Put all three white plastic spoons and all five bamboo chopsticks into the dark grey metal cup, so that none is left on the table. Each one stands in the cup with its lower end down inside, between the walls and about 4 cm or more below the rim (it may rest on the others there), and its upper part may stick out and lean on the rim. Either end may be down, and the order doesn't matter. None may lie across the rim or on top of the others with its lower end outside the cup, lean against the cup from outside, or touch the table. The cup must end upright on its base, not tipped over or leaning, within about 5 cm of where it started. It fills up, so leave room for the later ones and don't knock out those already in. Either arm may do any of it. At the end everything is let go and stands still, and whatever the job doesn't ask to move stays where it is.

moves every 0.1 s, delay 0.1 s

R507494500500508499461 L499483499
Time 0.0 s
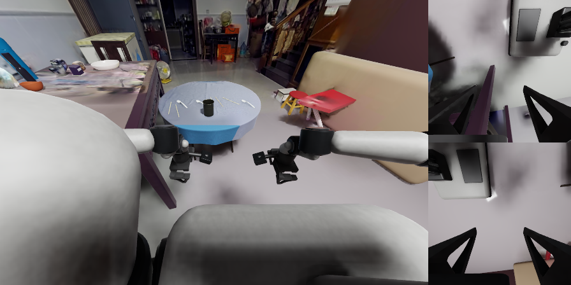C545 R564616319502600498502502600089e617527267 L472615319500600499499499400089e416526266

R514489498500516498461 L498466498
R534485499500525497474 L491447494501498498500
R549486496499530497494 L485437491501496496500e503450452
R565489493498533496500e503474476 L472438482501492494500e507447431
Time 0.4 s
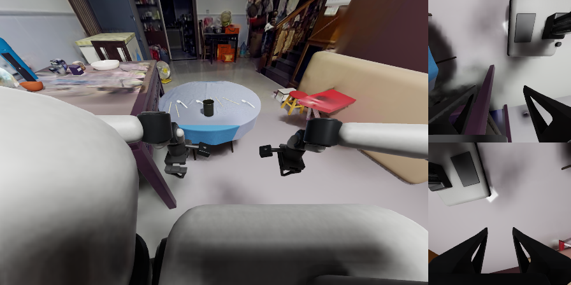C545 R573611320504600498527500596047e618524265 L471601317503600498500498400089e417517258

R570491492497534496500e500473477 L466441480502489493500
R571488497498533496500 L455449473502486491500
R568487502500531496500 L456454468502486489500
R568491496498532497500 L449461465503483488500
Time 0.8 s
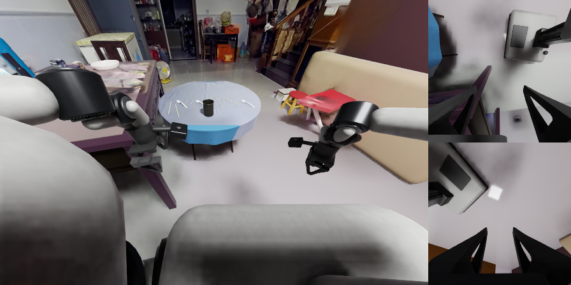C545 R599607319506600493567501574048e619516257 L458579308516599501513499401089e422502229

R568493495497532497500 L447469463504481487500e535510421
R564495495496533497500 L444475461505479486500e535520430
R560497494496534498500 L446475464508480485500
R540499496496528499500 L458482472509482487500
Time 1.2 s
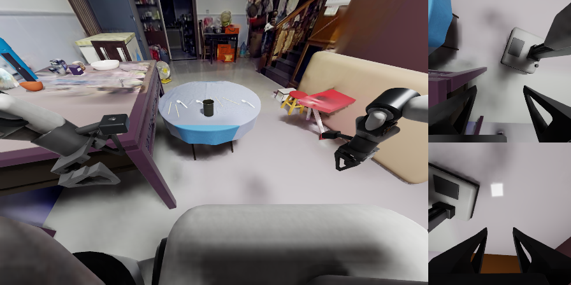C545 R627602318506599487593499536048e619515256 L438568294534593512537499407089e435503200

R522502497497522500500 L469493476507483487500
R503504499498510501500 L488497488504491493500
R500504499499503501500 L497498496501497498500
R499503498
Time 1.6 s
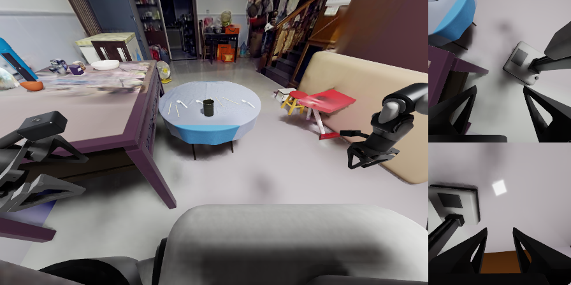C545 R636602318503599484599499511048e619517259 L428564287542587527554500416089e443507190

R498502499
R499502499
R499502499
R499502499
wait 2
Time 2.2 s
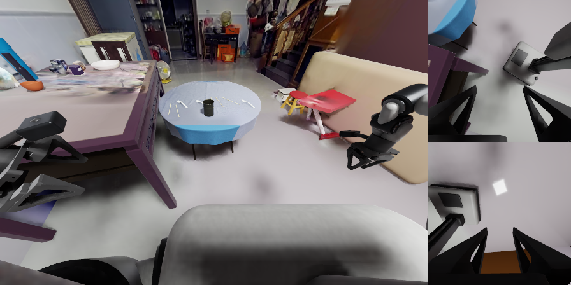C545 R636602317502599484599499511048e619518260 L428564287542587527554500416089e443507190

hold
B505499503
B510498506
B515498508
B518497508
B519496509
B519495509
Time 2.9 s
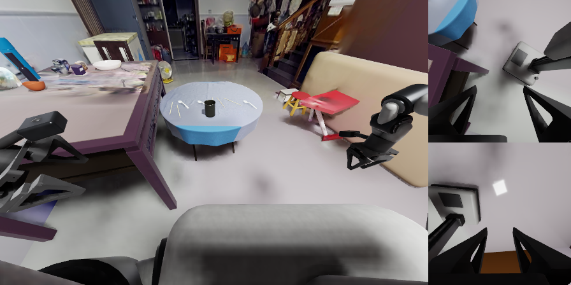C545 R630605318502599484599500511048e613520260 L422567288542587526553500415089e437510191

B519495509
B519495509
B519495509
B519494509
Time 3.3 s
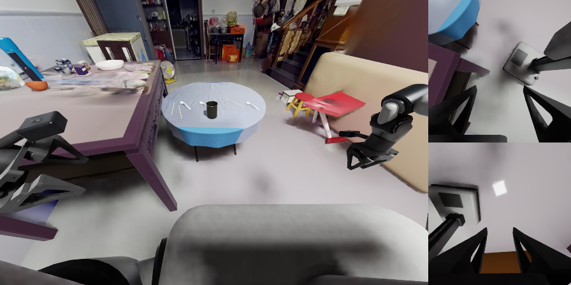C546 R635598319502599484599500511048e619514261 L427560289542587526553500415089e442503193

B519494509
B519494509
B519494509
B519495509
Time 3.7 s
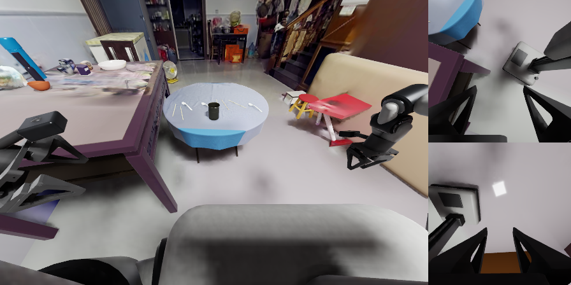C546 R633604318502599484599500512048e617519260 L425565286542587527554500416089e441509189

B519495509
B519495510
B519494509
B518494509
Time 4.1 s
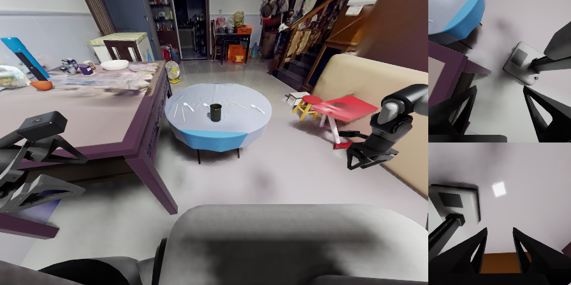C545 R635601317502599483599500511048e619516260 L427563287542587527554500416089e442506190

B518494509
B518494509
B519495509
B519495509
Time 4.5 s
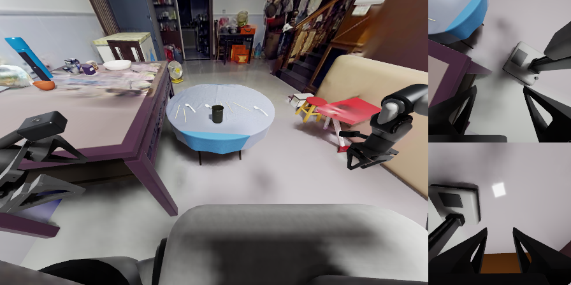C545 R636603316502599483599500510048e619518258 L428565287542587526553500415089e442508191

B519495509
B519494509
B519494509
B519494509
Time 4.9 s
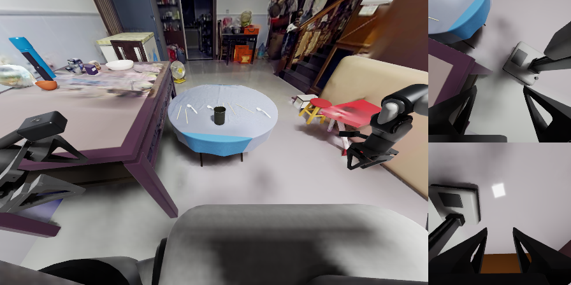C545 R636602318502599483599500511048e620517260 L428564287542587527554500416089e443507190

B519494509
B519494509
B519495509
B519495509
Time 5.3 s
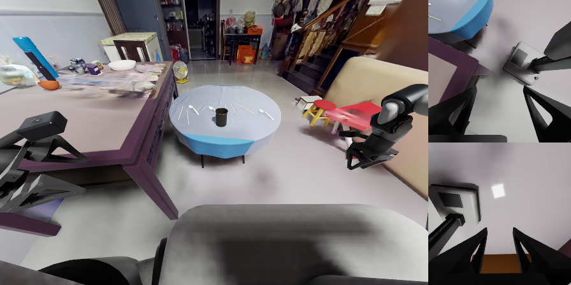C546 R635599318502599484599500512048e620514259 L428561284542587527555500416089e444504188

B518495509
B518495510
B518494509
B519494509
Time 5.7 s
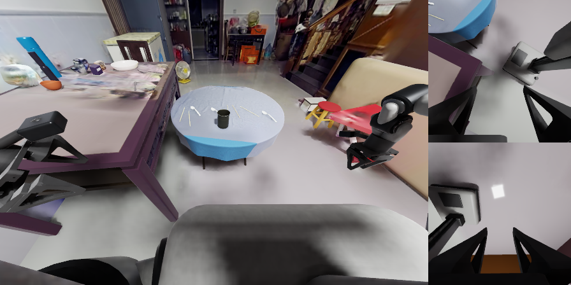C545 R635603316502599483600500510048e618519259 L426565288543587526553500415089e440508191

B519494509
B519494509
B519495509
B519495509
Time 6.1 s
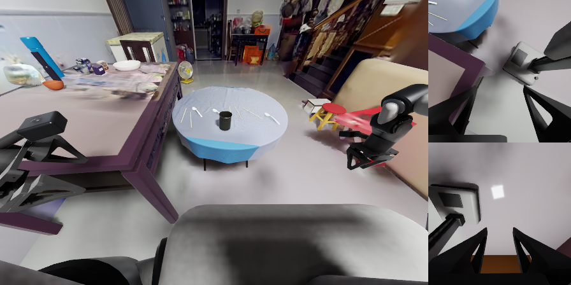C545 R634604319502599484599500512048e618519261 L426566288542587527554500416089e442509191

B518495509
B518495509
B518495510
B519495509
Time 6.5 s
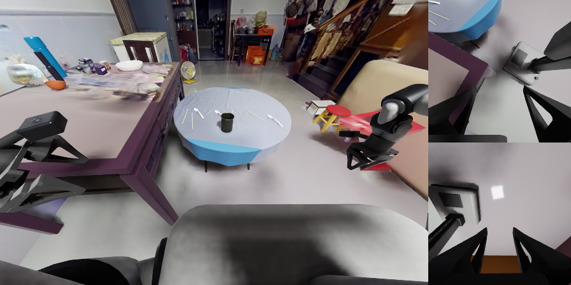C545 R633598315502599483599500511048e617513257 L425560285542587526553500415089e440503188

B519495509
B519495509
B519495509
B519495509
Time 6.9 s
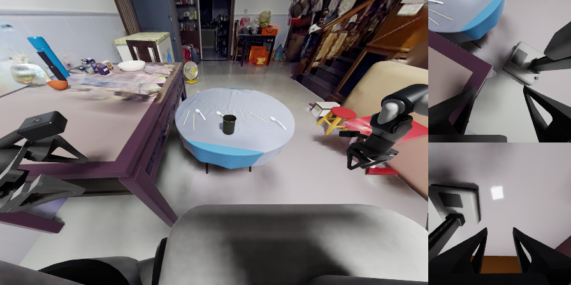C545 R634601320502599483599500511048e618516262 L426563289542587527554500416089e441506192

B519495509
B519496509
B519496509
B519496509
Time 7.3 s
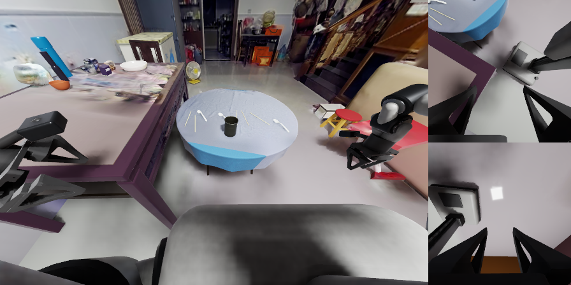C545 R636603318502599483599500511048e620518260 L428565287542587527554500416089e444508190

B519496509
B519497509
B519497509
B519497509
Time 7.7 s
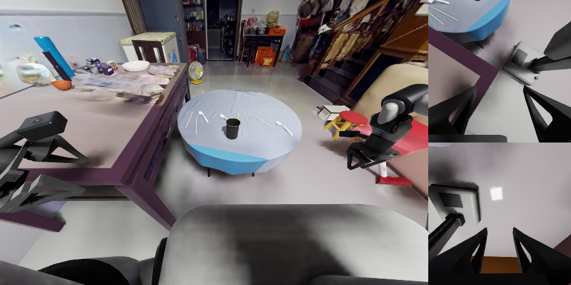C545 R635604318502599483599500511048e618519260 L427566288542587526553500415089e442509191

B519498510
B519498509
B519498509
B519499510
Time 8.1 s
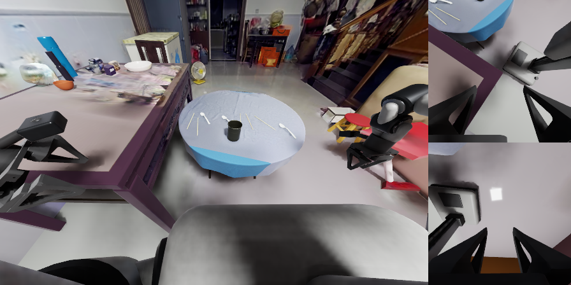C545 R631601315502599483599500511048e615516258 L423563285542587526553500415089e438506189

B519499509
B520499509
B520499509
B520499509
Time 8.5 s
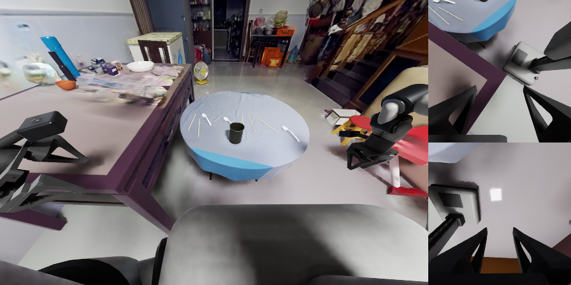C545 R634603317502599483599500510048e617518259 L426565288542587526553500415089e440508191

B520499509
B520499509
B520499509
B520499509
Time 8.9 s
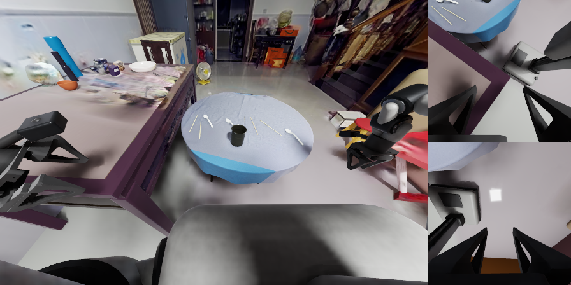C547 R635602319502599484599500512048e619517261 L427564286542587527555500416089e444507190

B520499509
B520499509
B519499509
B519499509
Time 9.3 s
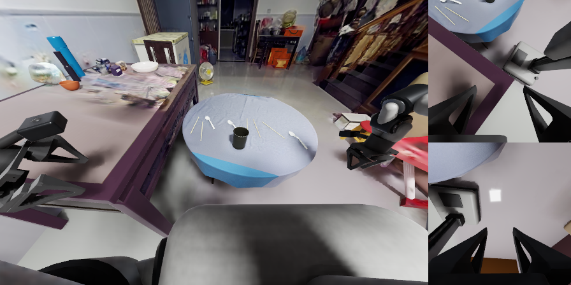C546 R637604318502599483599500511048e620519260 L429566287542587527554500416089e444509190

B519499509
B520499509
B520499509
B520499509
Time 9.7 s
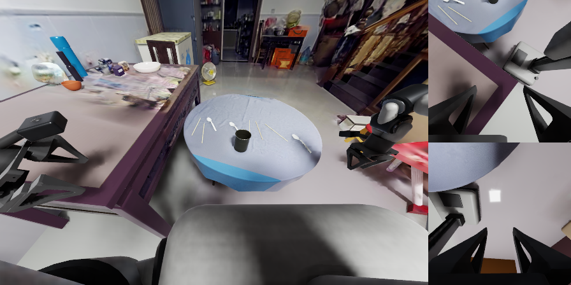C546 R635603317502599483600500509048e618518259 L427565289543587526552500415089e440508192

B520499509
B520499509
B520499509
B520499510
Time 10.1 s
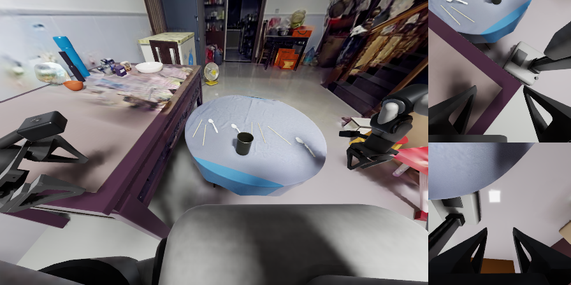C546 R634604318502599483599500511048e618519260 L427566287542587527554500416089e442509191

B520499509
B520499509
B520499509
B520499509
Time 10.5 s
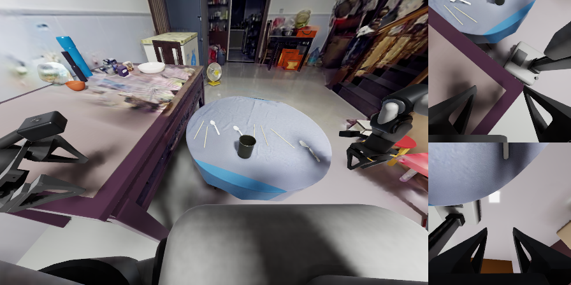C546 R634603318502599483599500511048e618518260 L427565287542587527554500416089e442508190

B520499509
B520499509
B520499509
B520499509
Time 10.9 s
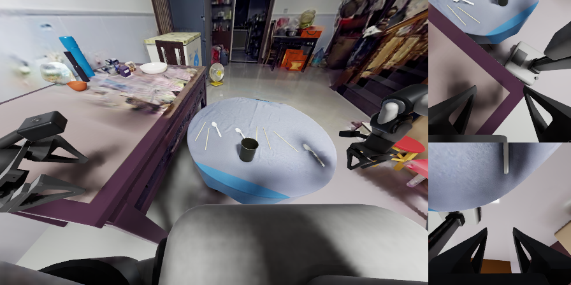C546 R638607318502599483599500511048e622522260 L430569288542587526553500415089e445512191

B520499509
B520499509
B520499509
B520499509
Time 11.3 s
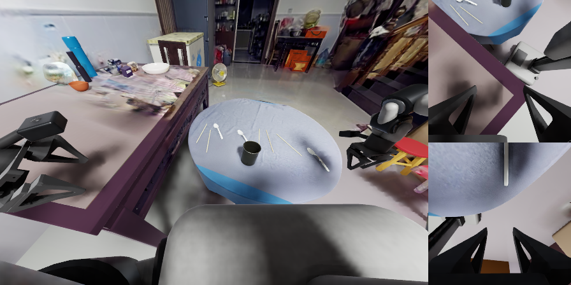C545 R635600317502599483600500510048e618515259 L427562288542587526553500415089e441505191

B520499510
B520499510
B520499509
B520499509
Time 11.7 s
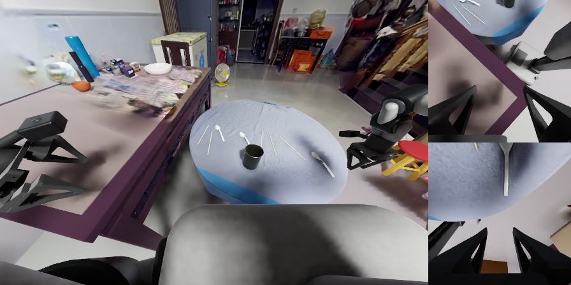C545 R636601317502599483600500510048e619517259 L428563289543587526552500415089e442506192

B520499509
B520499509
B520499509
B520499509
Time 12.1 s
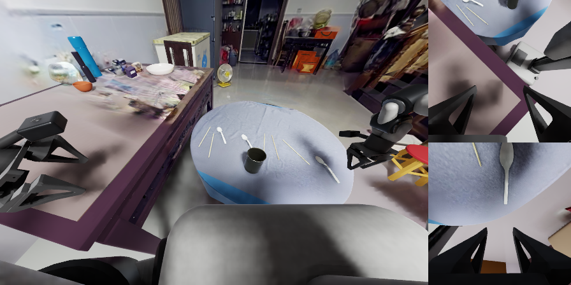C545 R633601321502599483599500511048e617516263 L425563290542587527554500416089e440506193

B520499509
B520498509
B520498509
B520498509
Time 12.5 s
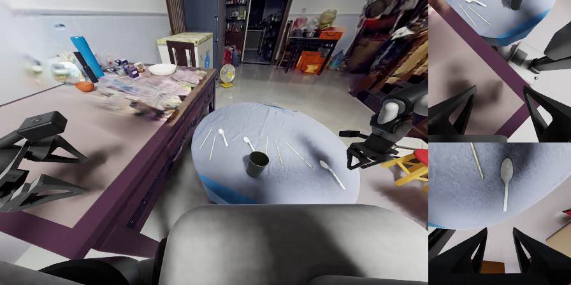C545 R634602318502599483599500511048e618517260 L427563288542587527554500416089e442507191

B520499509
B520499509
B520499509
B520499509
